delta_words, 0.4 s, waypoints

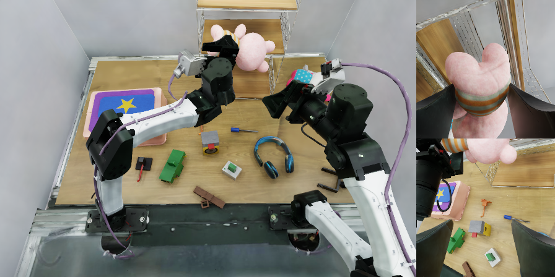R 177 527 410, -41 23 88, 84 47 27, 82. L 31 512 601, -18 -6 98, 27 -96 -1, 67. Camera 861, -2 87 49, 100 2 0

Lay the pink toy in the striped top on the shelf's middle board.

R tipaway 0 L right 5 down 6 away 76 tipnear 2 cw 2 tipright 1 close 40
